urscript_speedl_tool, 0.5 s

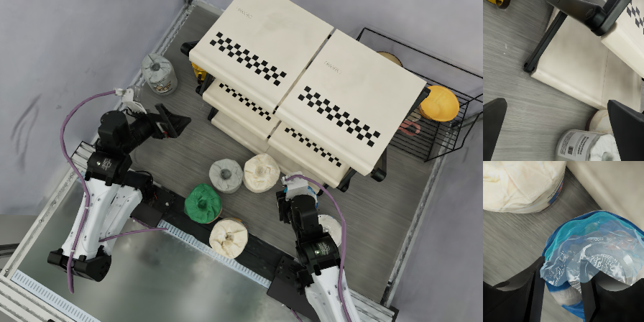R 142 863 61, -14 74 65, 97 -2 23, 32. L -202 781 302, 55 37 75, 76 -59 -26, 103. Camera 988, 0 98 21, 100 0 0

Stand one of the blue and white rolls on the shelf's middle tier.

speedl(in_tool([0.087, -0.092, -0.169, 0.25, -0.27, 0.16]), a=5) # right
rq_move(255) # right
speedl(in_tool([0.000, 0.000, 0.000, 0.00, 0.00, 0.00]), a=5) # left
rq_move(1) # left
